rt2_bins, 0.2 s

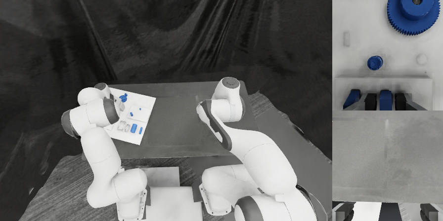R 334 -243 316, 2 1 -100, -1 -100 -1, 78. L 569 390 27, 1 0 -100, -33 -95 0, 21. Camera -95 38 1197, 47 -3 -88, -7 -100 -1

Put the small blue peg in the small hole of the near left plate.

0 128 128 128 128 128 128 0 128 128 129 128 128 128 183
